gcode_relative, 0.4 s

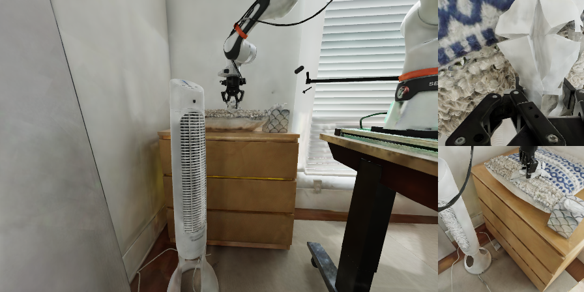R 591 -360 143, 0 0 -100, -98 17 0, 46. Camera 492 550 93, 19 -96 -20, -98 -20 0

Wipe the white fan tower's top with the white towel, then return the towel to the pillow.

G91 G1 X3.2 Y8.9 Z51.6 A0.2 B0.3 C0.0 S0.1
